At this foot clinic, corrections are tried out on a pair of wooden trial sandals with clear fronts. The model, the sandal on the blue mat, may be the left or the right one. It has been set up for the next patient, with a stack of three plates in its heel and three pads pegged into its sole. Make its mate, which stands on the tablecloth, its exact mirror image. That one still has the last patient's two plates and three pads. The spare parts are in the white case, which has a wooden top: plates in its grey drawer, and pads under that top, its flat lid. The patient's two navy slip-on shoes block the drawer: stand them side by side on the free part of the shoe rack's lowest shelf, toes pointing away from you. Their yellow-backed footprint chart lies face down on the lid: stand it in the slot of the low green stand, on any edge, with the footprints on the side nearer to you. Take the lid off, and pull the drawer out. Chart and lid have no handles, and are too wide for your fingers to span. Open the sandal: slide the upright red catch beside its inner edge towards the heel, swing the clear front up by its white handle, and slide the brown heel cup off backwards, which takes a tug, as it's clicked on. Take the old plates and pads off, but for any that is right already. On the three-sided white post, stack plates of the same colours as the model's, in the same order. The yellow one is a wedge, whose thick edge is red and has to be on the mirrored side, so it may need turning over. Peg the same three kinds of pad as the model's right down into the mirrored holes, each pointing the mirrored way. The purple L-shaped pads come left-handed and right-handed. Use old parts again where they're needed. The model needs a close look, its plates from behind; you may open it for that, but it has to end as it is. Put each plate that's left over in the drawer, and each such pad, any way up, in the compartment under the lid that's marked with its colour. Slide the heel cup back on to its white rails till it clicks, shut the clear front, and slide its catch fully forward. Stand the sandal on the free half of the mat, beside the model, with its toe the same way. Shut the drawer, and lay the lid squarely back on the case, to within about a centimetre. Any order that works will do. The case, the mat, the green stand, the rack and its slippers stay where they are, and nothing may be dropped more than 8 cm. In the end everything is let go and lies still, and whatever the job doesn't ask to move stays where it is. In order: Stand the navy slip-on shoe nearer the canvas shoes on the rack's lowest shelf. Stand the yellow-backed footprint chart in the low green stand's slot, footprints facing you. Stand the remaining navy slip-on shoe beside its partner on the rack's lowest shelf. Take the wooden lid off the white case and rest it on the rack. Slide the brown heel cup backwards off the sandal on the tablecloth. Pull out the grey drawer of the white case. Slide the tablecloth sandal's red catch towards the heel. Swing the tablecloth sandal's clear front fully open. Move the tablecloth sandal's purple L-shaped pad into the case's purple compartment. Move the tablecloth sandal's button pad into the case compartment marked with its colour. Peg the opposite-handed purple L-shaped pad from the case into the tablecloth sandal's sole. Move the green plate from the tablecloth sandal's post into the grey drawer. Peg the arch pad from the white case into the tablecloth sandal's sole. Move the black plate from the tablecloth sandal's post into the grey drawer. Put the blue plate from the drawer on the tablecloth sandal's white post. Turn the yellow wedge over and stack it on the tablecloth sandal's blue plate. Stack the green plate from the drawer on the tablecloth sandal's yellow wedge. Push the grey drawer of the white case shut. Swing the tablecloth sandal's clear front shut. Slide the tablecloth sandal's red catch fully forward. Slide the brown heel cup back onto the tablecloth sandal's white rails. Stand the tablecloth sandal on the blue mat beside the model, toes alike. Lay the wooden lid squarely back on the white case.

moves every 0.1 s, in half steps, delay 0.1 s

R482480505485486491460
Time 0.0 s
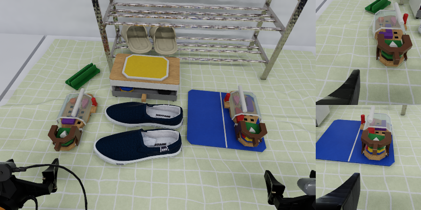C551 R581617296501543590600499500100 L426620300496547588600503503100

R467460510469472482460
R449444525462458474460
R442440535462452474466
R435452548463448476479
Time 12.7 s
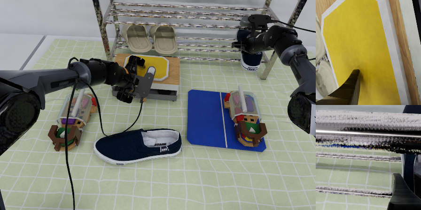C551 R584615420496569572600503503012 L482626380526572564468569435100

L496512494
L496510494
L496510494
L496510496
L498510496
L498508496
L498508496
L498508496
L498508496
L498508496
L498506496
L498506498
L498506498
L498504498
L498504498
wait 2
L500506500
L500512500
L500510500
L500508500
L500508500
L500508500
L500508500
L500508500
L500508502
L500508500
L500508500
L500508500
L500508500
L500508502
L500508500
L499508488
L498508474
L498510464500502500500
L502510458
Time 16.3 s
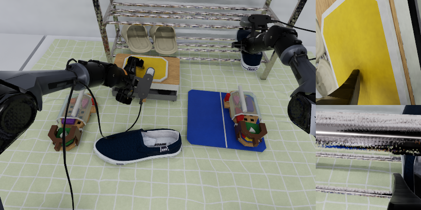C551 R584615420496569572600503504012 L481626378526572565469570435100

L505510454498506502500
L507510453498508500500
L512510465498508502500
L515508477500506502500
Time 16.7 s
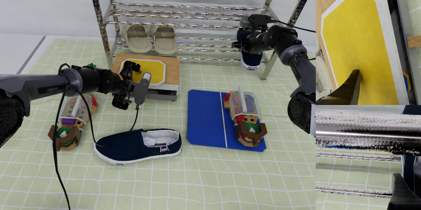C551 R584615420496569572600503504012 L479626373526572565470570435100

L515508483
L515508485498506502500
L515490487498506502500
L515470485498508502500
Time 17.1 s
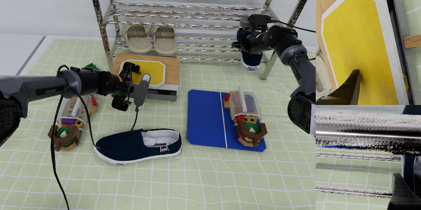C551 R584615420496569572600503504012 L479626372526571565470570435100

L515454487498506502500
L515444489500506502500
L518448499506506502500
L520452507510506499500
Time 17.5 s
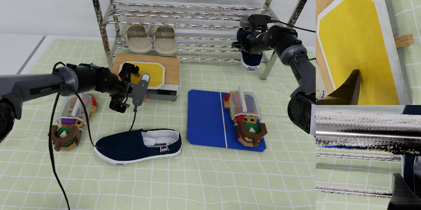C551 R584615420496569572600503504012 L478625368525577559468564430100

L523452515514506497500
L525452517516504495500
L525452517516504495500
L525452517516504495500
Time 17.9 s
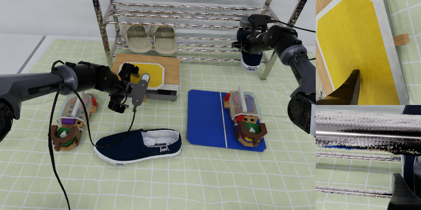C551 R584615420496569572600503504012 L477625368524578558467562429100

L523454517516506495500
L519458517516504495500
L513460517516502495500
L509464520514500493500
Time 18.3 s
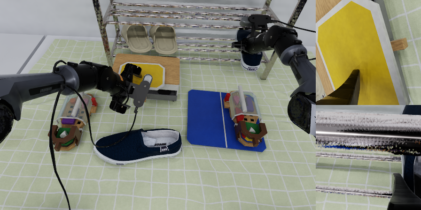C551 R584615420496569572600503504012 L479624367525578557465562430100

L505472518510498495500
L501484512506498498500
L498494506
hold
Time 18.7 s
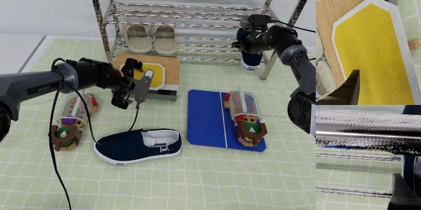C551 R584615420496569572600503504012 L481621369527575561467566433100

hold
hold
hold
L493494484514506503500
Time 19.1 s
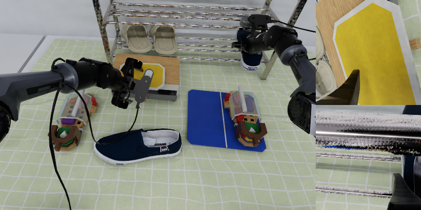C551 R584615420496569572600503504012 L480620369527575561467567433100

L488484469526510506500
L476484463538516506500
L468484464544518503500
L468488466542522498500
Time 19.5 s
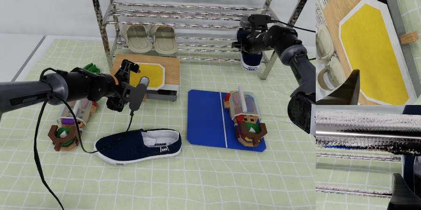C551 R584615420496569572600503504012 L478618365529565571462575447100

L472490468538526494500
L486496473531530486500
L495502476527532482500
L503506482519534475500
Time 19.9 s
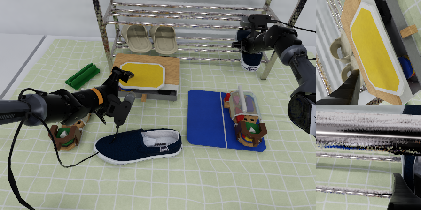C551 R584615420496569572600503504012 L473616360542546578459586471100

L507516488512538471500
L508524500506540466460
L509526510502542464460
L507518526504530468460
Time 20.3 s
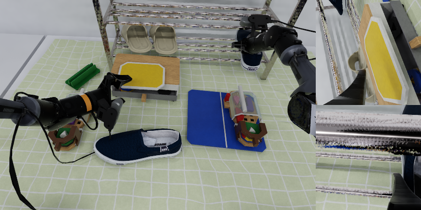C551 R584615420496569572600503504012 L474617360564530570471595486076

L506510538506520472479
L502508542509510477492
L499508544511504479500
L496508530507500488500
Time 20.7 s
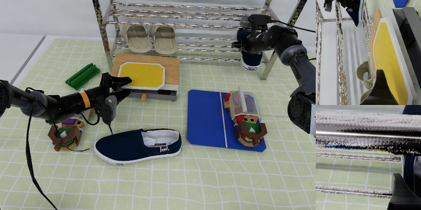C551 R584615420496569572600503504012 L475619367576516563485599493047

L495506516504498494500
L492506508
L492506506
L492506506
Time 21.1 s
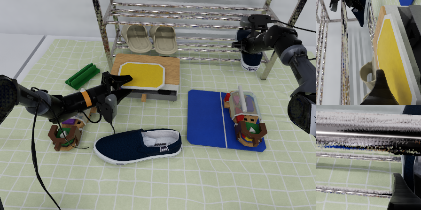C551 R584615420496569572600503504012 L476619369578512562488599496047

L492508508
L492506506
L496504504
hold
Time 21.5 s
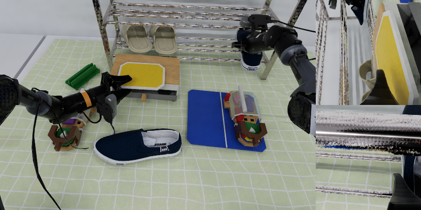C551 R584615420496569572600503504012 L475620370577512563489599495047

hold
hold
hold
L500500500500500500460
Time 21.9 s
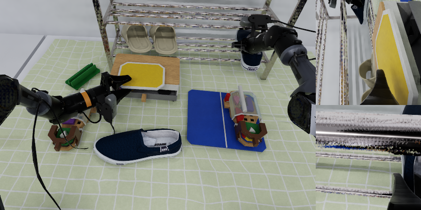C551 R584615420496569572600503504012 L475620370576512563489599495047

L500500500500500500460
L500500500500500500469
L500500500500500500488
L500506498498500502494
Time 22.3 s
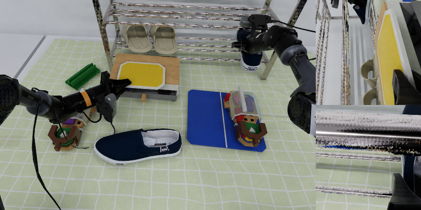C551 R584615420496569572600503504012 L475619370577510563490599496007

L500510498498500504494
L498510498498500504494
L498492498494500506494
L500474496492500508494
L500454492487500515494
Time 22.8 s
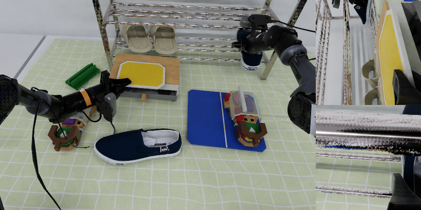C551 R584615420496569572600503504012 L475618370577511563489599496006

L499438486481500521495
L501456488485500517495
L502474492492500508495
L508484496
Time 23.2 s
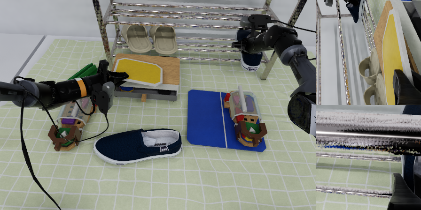C551 R584615420496569572600503504012 L473611369574524563480597487006

L508486496
L508486496
L508486498
L508488498
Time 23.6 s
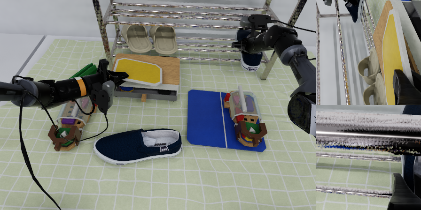C551 R584615420496569572600503504012 L473611369574525563479597486006

L508490498
L506490498
L504490500
L502492500
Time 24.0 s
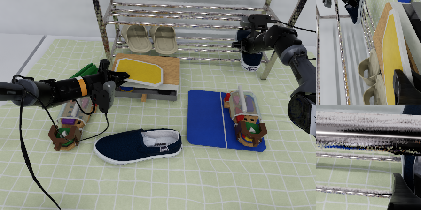C551 R584615420496569572600503504012 L474611368574525562478597487006

L500492500
L500492500
L500494500
L500496500
hold
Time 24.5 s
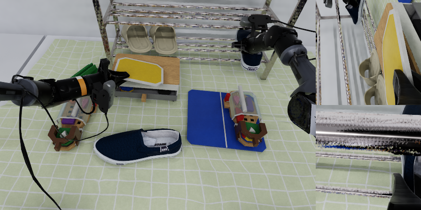C551 R584615420496569572600503504012 L474610368574525562479597487006

hold
R500500500500500500518 L483472491490494493495
R500500500500500500518 L465450480479490485495
R502498500500500500513 L446434469469482480495
L430436462461476480495
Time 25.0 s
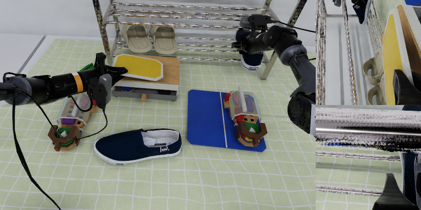C551 R584615420496570572600503504028 L472603366574523563485597482006

L409438483465460480495
R498496502 L388438508473446480495
R498496502 L370442538487434483495
L359448554497430486495
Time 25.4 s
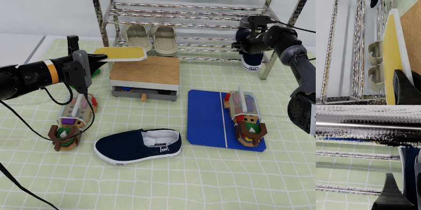C551 R584616420496570572600503504029 L459588364563524574502595468006

R501472486 L349456559501426488495
R502450472 L343456559503424490495
R501432448 L335462550502424492495
R500416434 L328470538500424492495
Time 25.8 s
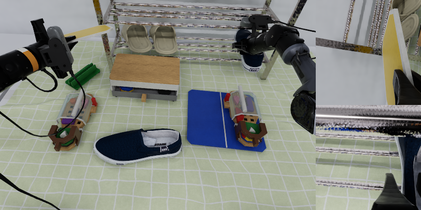C551 R584614416495571570600503504029 L438580372532520593520594473006

R495428416504498498500 L323490522491424490495
R491444406504496498500 L322506510483424491495
R460480400496480494500 L335532492473428486495
R430508398489464491500 L349552479465434482495
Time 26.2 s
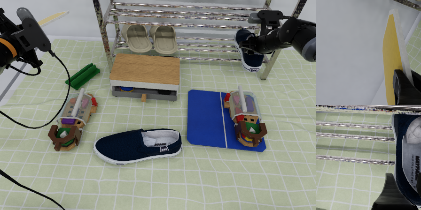C551 R583605401495573568600502506029 L412577376493522597534592481006

R402528405485448487500 L384578467454446473495
R385538415481438487500 L414586465452458473495
R419524445488454493500 L450574473463476476495
R420522441490452495500 L483574475462490468495
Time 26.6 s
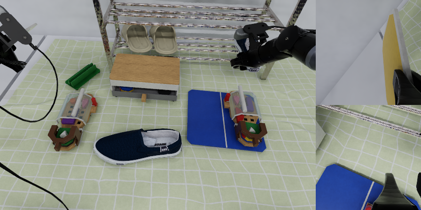C551 R568610387482580557594498533029 L395585371470544585552582477006

R410520427490446495500 L506580474460498458495
R395522410488432495500 L539574480459510448495
R384520399488426499500 L565568484461520442495
R388514392492424502500 L592538499472532437495
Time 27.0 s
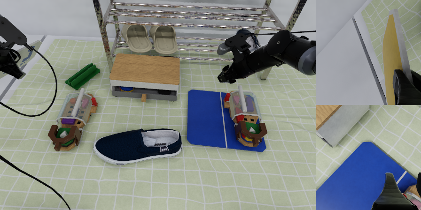C551 R554614375469585542579499561029 L397594368482565574570561463006

R391508390494426506500 L607514510482540437495
R395502386497426510500 L610486526496546436495
R399500384499426512500 L606466540506548436495
R405502381499426518500 L566490570501530444495
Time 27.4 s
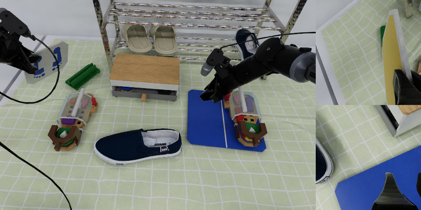C551 R536617358453585522547504588029 L412594371520570569577532445006

R407504379499426520500 L528520599491512452495
R413516379496428526500 L501552594484500467495
R417526377492428529500 L499570578481494477495
R432534392488438529500 L513568553485498485495
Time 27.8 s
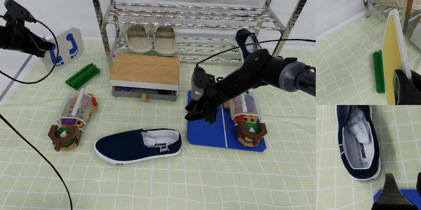C551 R521619339439579498507508599029 L414597387538564567580513442006

R444538405485448525500 L528562538489502491495
R466526438489470517500 L523542521494504496495
R482512467493486510500 L517524509
R491502484496496506500 L508510502
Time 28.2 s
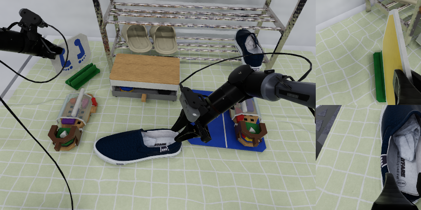C551 R512624327434572477480513597029 L416605393540565564581507442006

R495500490 L506506500
R497502490 L508506498
R498502492 L508508498
R498500494 L508508496
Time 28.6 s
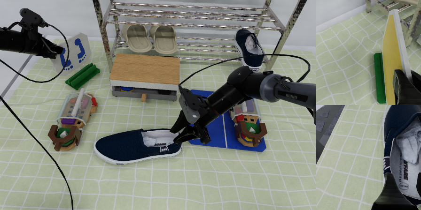C551 R512624326434571476479513597029 L416605394540565565582507443006

R498500496 L508506496
L506504496
L506502498
L504502498
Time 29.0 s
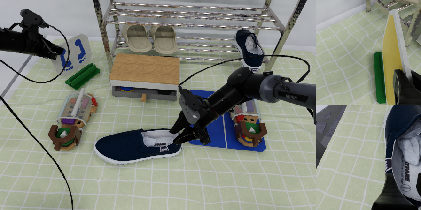C551 R511624325433570475479514597029 L417606394540565564581507442006

hold
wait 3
L504500498500498498495
L506502494500496498495
L510504491498494498495
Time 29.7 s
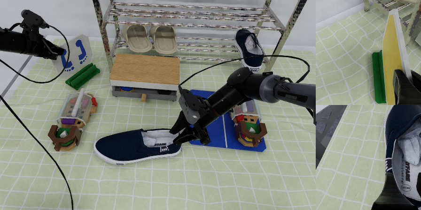C551 R511624325433570475479514597029 L417606393541566563581505442006

L509502489500492498495
L504502496502492500495
L498508500502494500495
L494512502
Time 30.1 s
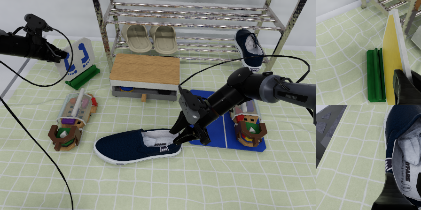C551 R511624325433570475479514597029 L420608392541566563582502443006

L494516500
L494522500
L494528502
L492532502
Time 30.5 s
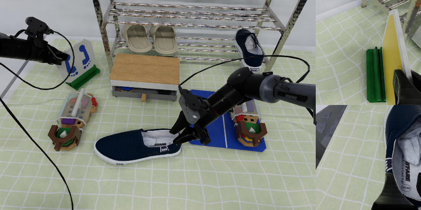C551 R511624325433570475479514597029 L420610392541565564583502444006

L492538502
L494538500
L494536496
L494536496494498504495
